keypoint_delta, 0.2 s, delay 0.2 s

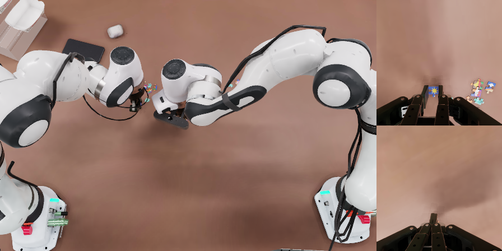R -14 1274 496, 6 100 -6, -93 8 35, 0. L -187 1275 555, 0 100 0, 7 0 100, 17. Camera 1302, 0 94 34, 100 0 0

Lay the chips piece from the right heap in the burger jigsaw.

R512487506489500488504500507 L500500500500500495500500504
